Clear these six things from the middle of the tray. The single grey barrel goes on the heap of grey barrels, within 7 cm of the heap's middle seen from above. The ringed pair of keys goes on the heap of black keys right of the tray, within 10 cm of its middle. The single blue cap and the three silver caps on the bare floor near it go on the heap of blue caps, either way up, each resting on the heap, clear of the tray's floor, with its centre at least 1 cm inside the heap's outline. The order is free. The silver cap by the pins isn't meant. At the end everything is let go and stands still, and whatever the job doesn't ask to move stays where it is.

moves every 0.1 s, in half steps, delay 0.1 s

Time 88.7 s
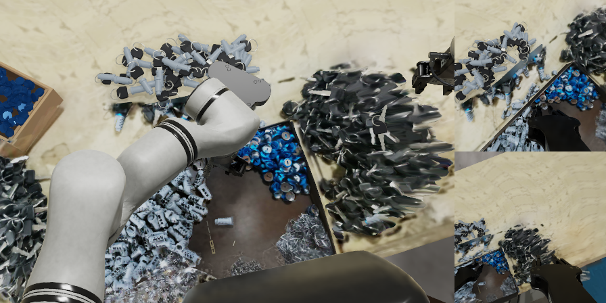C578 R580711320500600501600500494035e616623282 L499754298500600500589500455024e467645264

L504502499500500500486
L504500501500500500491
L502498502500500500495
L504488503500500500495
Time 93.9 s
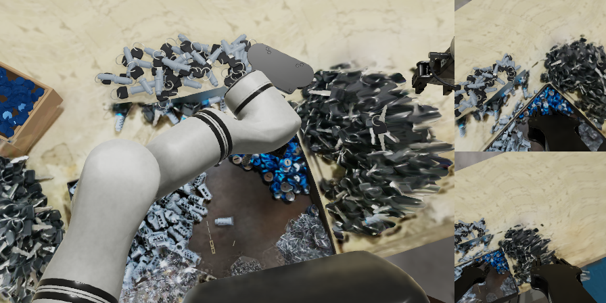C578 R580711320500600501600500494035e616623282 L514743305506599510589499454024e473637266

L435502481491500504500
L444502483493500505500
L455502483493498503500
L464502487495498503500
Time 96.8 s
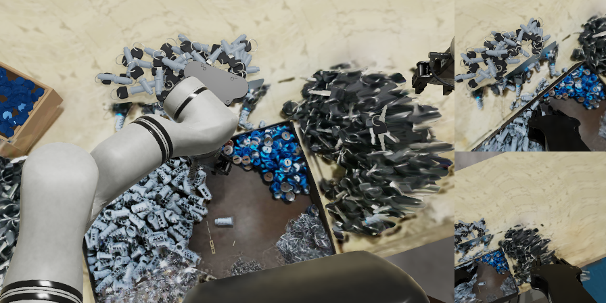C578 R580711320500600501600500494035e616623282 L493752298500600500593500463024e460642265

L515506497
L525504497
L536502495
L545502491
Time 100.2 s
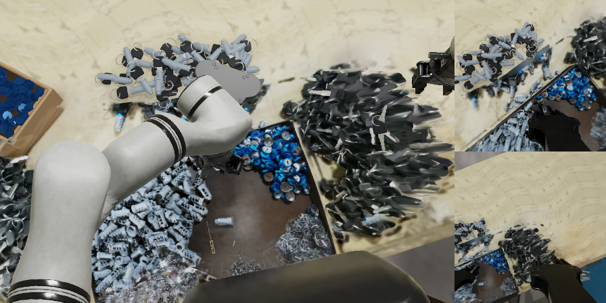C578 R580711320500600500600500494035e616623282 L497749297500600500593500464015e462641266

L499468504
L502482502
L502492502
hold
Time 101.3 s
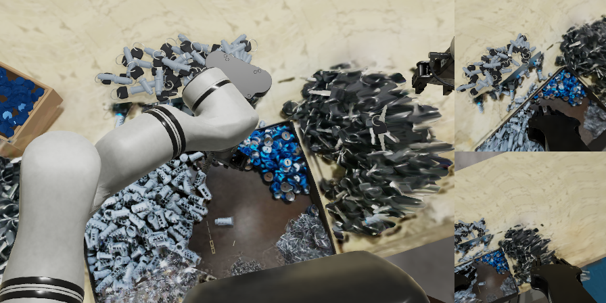C578 R580711320500600500600500494035e616623282 L500743299501600502589500454016e462637267

L549500510507534497490
L549500508507534497490
L549500510507532497490
L547500510507532497490
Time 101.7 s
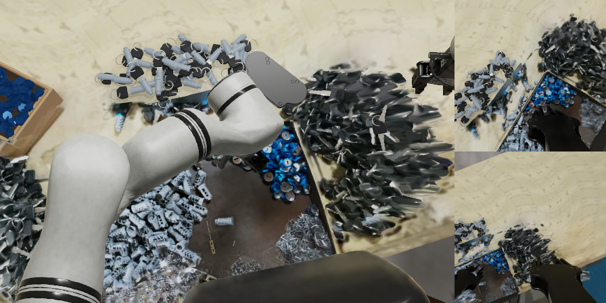C578 R580711320500600500600500494035e616623282 L510743301504600506574501433016e468637267

L530500504505520497490
L526502503503516496490
L525504505504518499490
L528502504504516499504
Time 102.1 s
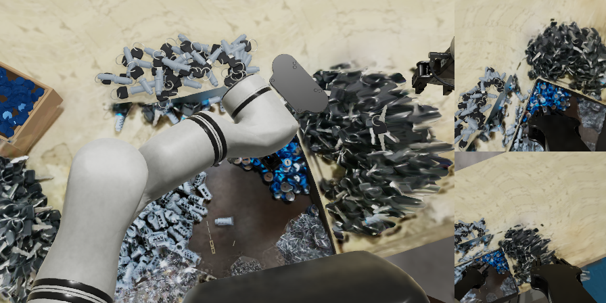C578 R580711320500600500600500494035e616623282 L516743302506599509562503422015e472638266

L522502502502514498500
L512500502502506498490
L510504500
L510506502
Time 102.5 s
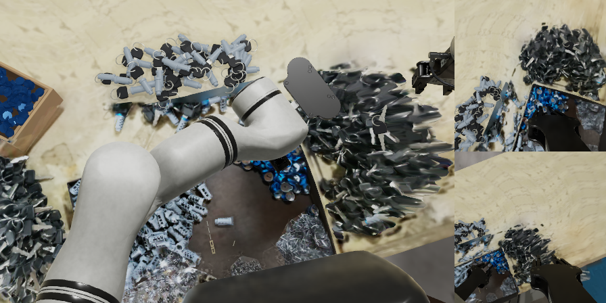C578 R580711320500600500600500494035e616623282 L520744303508599510557504418016e475639265

L512508502
L516508499
L512506500
L508504500500502500514
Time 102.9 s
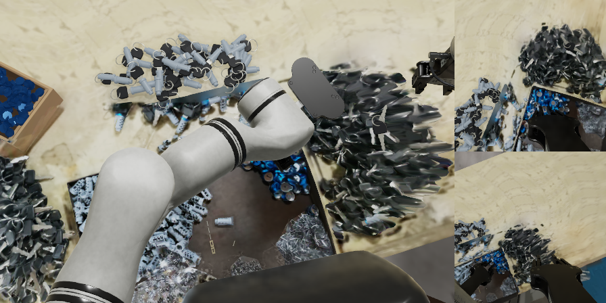C578 R580711320500600500600500494035e616623282 L521745303508599510557504418016e478639264

L504504499500502500509e513494498
L504502499500500500505
hold
L499500504
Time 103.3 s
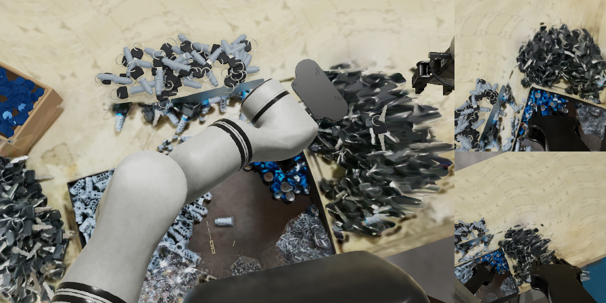C578 R580711320500600500600500494035e616623282 L523745303508599510556504417024e480639264

hold
hold
hold
hold
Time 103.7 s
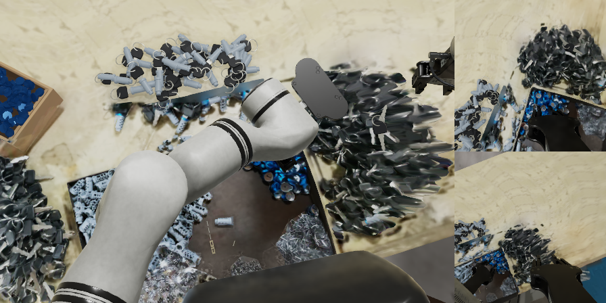C578 R580711320500600500600500494035e616623282 L522745303508599510556504417024e480639264

hold
L495488493498508502505
L489476485498514502505
L471480470497522504500
L454494456497528505500
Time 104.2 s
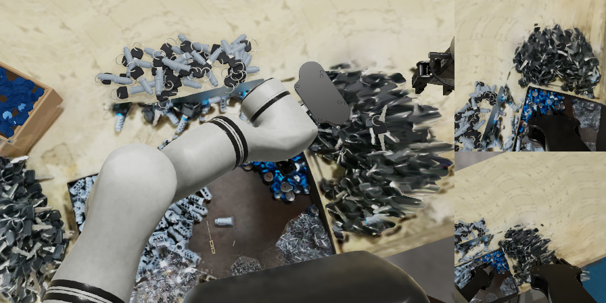C578 R580711320500600500600500494035e616623282 L522743300508599508549503413027e476637266

L467500471499518504500
L467498473499518504500
L462498456497526505500
L469500469497518505500
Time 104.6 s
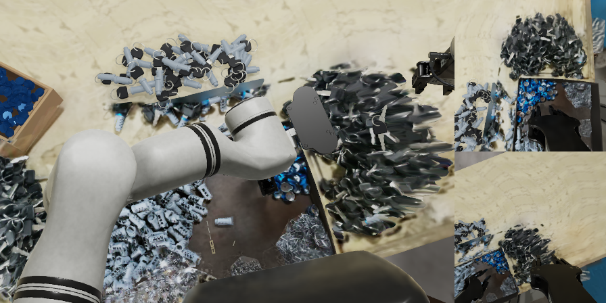C578 R580711320500600500600500494035e616623282 L515742291506600505533503406028e467634268

L469500471499518504500e465510499
L463500460499524504500e456512497
L468500467497518504500
L474500478499514504500
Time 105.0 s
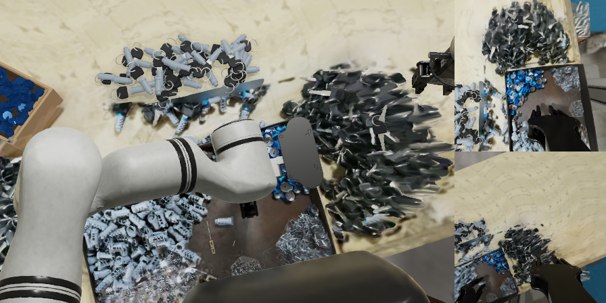C578 R580711320500600500600500494035e616623282 L509743283504600502518501402028e460635268

L474500476499516504500
L477500475499514504500e475514493
L479500483499510504500e477518493
L485500485498508502500
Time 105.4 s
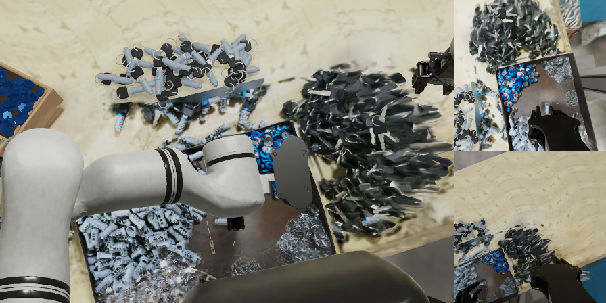C578 R580711320500600500600500494035e616623282 L504743278501600501508501400028e457635268

L491500486500508500500
L489500492500506502500
L489500492500506502500
L489498492500506502500e485514493
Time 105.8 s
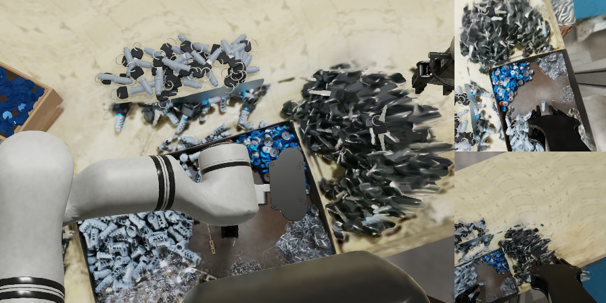C578 R580711320500600500600500494035e616623282 L503743275501600500502500400028e454637267

L487500491e484518491
L491502492500504500500
L496500497
L495498503
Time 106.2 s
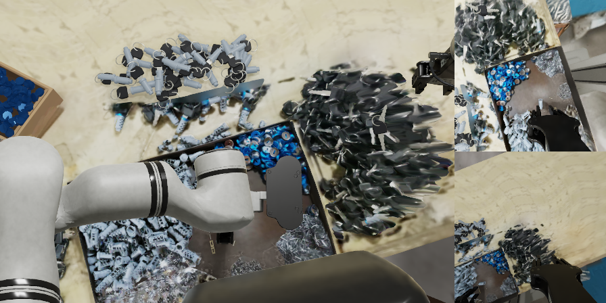C578 R580711320500600500600500494035e616623282 L501743273501600500499500400028e452639266

L497498504
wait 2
L498510502
L497520504
L498534500
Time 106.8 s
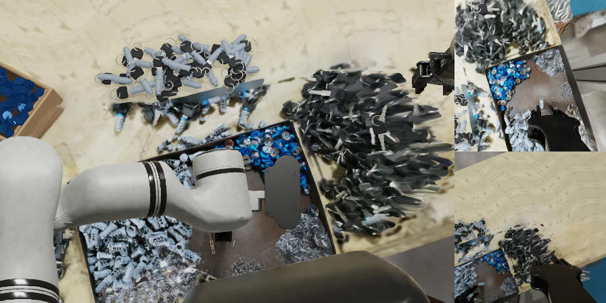C578 R580711320500600500600500494035e616623282 L500744274500600500498500400028e452639266

L500540498
L501536496e503538484
L503528496e503536484
L503522495
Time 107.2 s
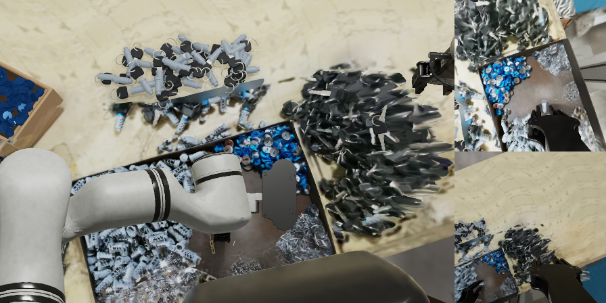C578 R580711320500600500600500494035e616623282 L500751274500600501498501400028e453644264

L503516496
L502510498500500500479
L500504498500500500479
L500500498500500500488
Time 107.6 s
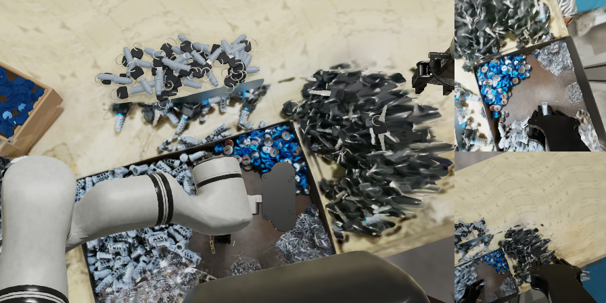C578 R580711320500600500600500494035e616623282 L500754274500600500498500400016e454647262

hold
Le497510493
Le497512493
L502488498
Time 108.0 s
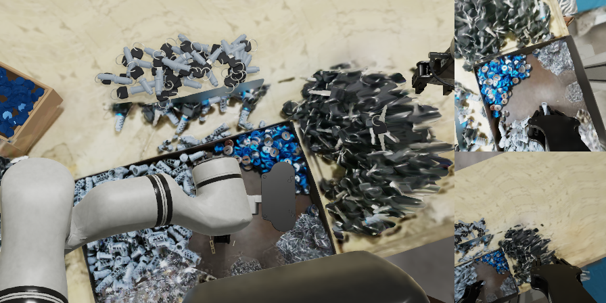C578 R580711320500600500600500494035e616623282 L500754274500600501498501400012e453647262

L502472498
L501450504
L499436506
L498444508
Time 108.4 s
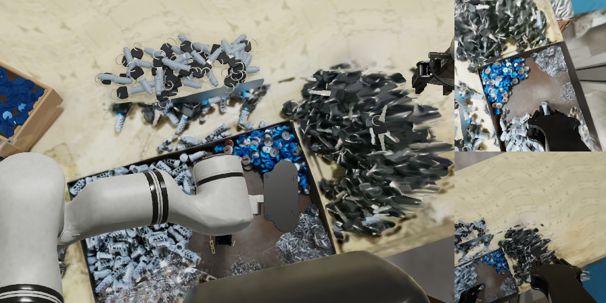C578 R580711320500600500600500494035e616623282 L501747273500600500498500400012e452645263

L496458507
L497478505
L499492506
L499498504
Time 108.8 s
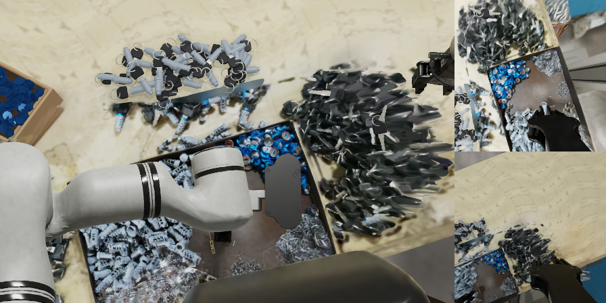C578 R580711320500600500600500494035e616623282 L500740273500600500498500400012e450641265

L499498504
hold
hold
hold
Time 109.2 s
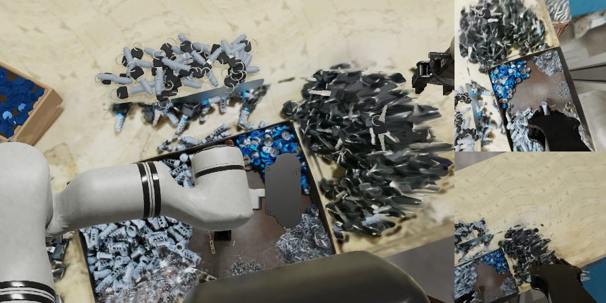C578 R580711320500600500600500494035e616623282 L500740274500600500498500400012e450641265

hold
L492500500500484500490
L484500501500470500490
L477498502500464500490
L477498502500462500490
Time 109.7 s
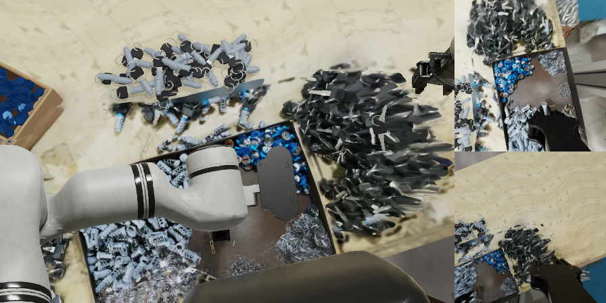C578 R580711320500600500600500494035e616623282 L498740274500600500513500401012e448641264

L475500501500462500490
L475500501500464500490
L475500501500464500490
L477498503500462500490
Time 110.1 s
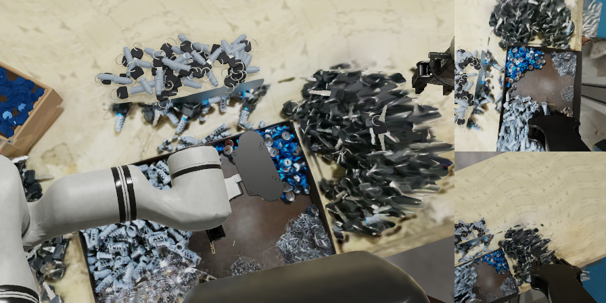C578 R580711320500600500600500494035e616623282 L494739274500600500540500408012e444643262

L477500503500462500490
L477500502500462500490
L475500501500462500490
L475500501500464500490e479518482
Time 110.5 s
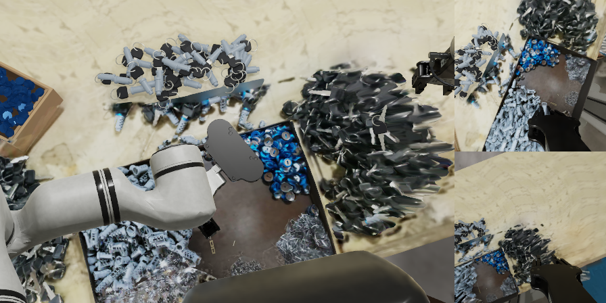C578 R580711320500600500600500494035e616623282 L489739274500600500564500424012e439644260

L475500501500464500490e482520480
L478500500498462500490
L477500502500462500490
L475502501500462502490
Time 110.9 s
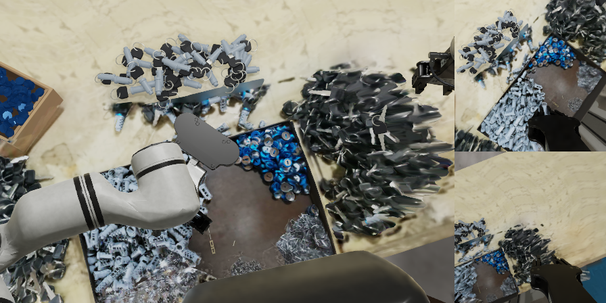C578 R580711320500600500600500494035e616623282 L485739274501600500583500444012e435647256

L476502499500464502490
L477500502500462500490
L477500502500462500490
L475500501500462500490
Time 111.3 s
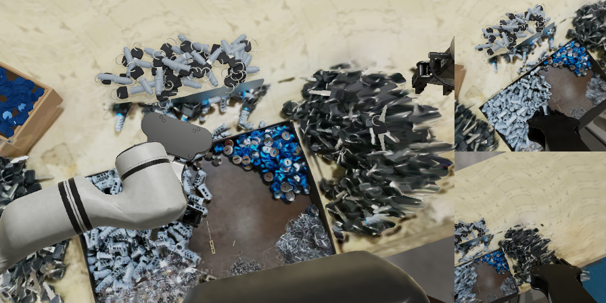C578 R580711320500600500600500494035e616623282 L480739274500600500595500470012e432648253

L475500501500464500490
L475502501500464500490
L477506502500466500490e488518477
L478508500500470500490e492520478
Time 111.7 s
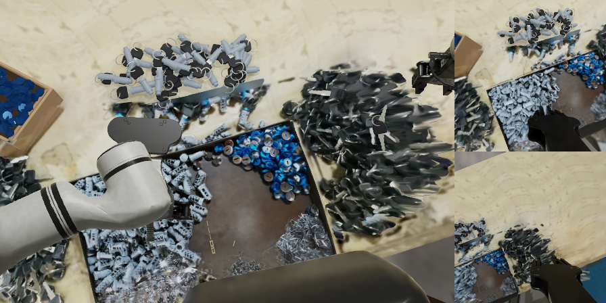C578 R580711320500600500600500494035e616623282 L476739275500600500600500496012e429650250

L488506498500480500490
L492506498500494500490
L494508501
L492512500
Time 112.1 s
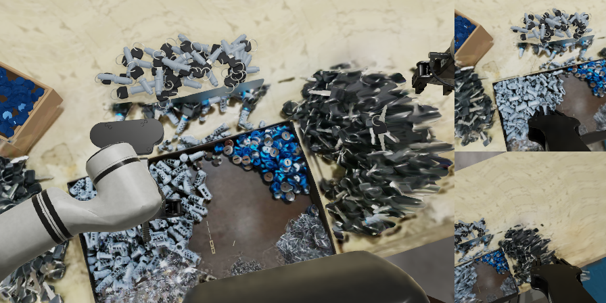C578 R580711320500600500600500494035e616623282 L473741275500600500600500507012e428652247

L490512500
L490510500
L494508501500500500514
L496506499500500502512
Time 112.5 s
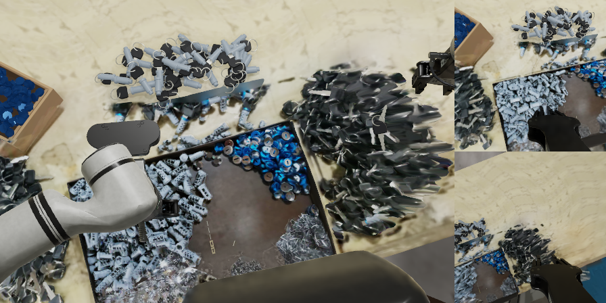C578 R580711320500600500600500494035e616623282 L472743275501600500600499507013e427653246

L498502500500500502509
hold
hold
hold
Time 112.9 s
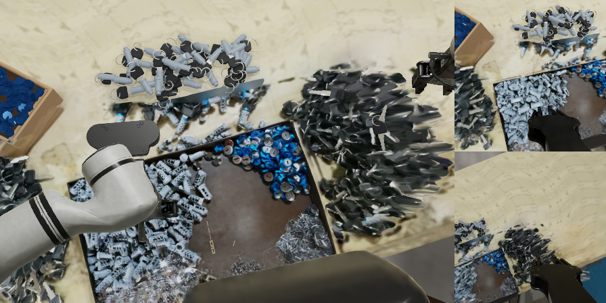C578 R580711320500600500600500494035e616623282 L471743275500600500600500507022e427653246

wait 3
L500486500
L498470500
L483442503
L465422503
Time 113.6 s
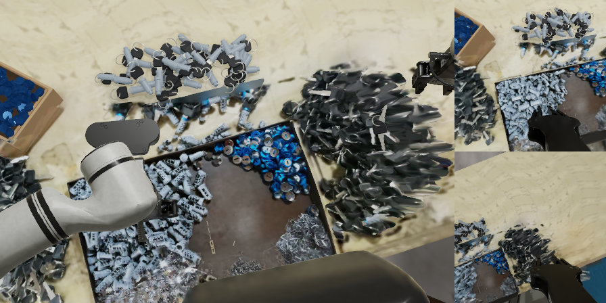C578 R580711320500600500600500494035e616623282 L471739274500600500600500507022e426650247

L452418505
L446422503
L458442504
L471460504
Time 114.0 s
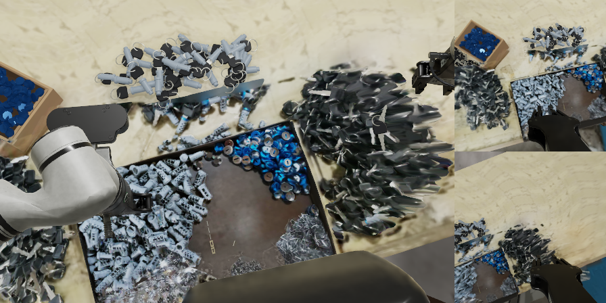C578 R580711320500600500600500494035e616623282 L462723275500600500600500507022e419642246

L487480502e491496492
L494492501e497504493
hold
hold
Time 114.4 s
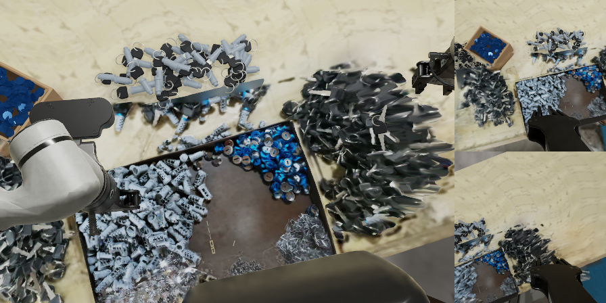C578 R580711320500600500600500494035e616623282 L460719275499600500600501507022e417640245

hold
hold
hold
hold
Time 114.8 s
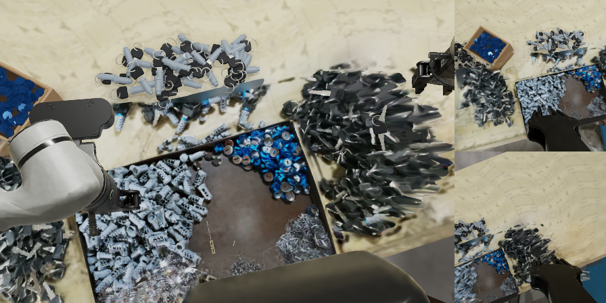C578 R580711320500600500600500494035e616623282 L460719275500600500600500507022e417640245

hold
hold
hold
hold
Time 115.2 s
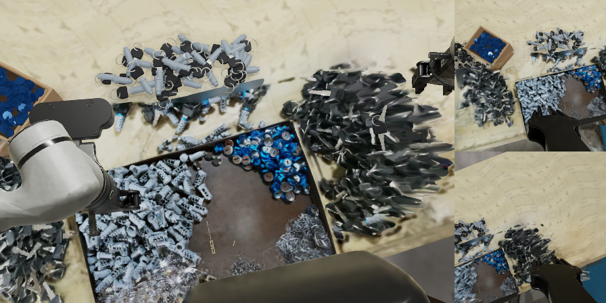C578 R580711320500600500600500494035e616623282 L460719275500600500600500507022e417640245

hold
hold
hold
hold
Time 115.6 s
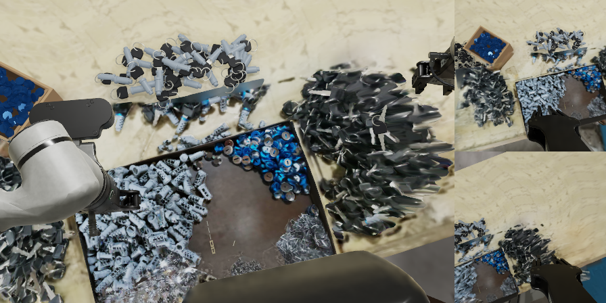C578 R580711320500600500600500494035e616623282 L460719275500600500600500507022e417640245

done
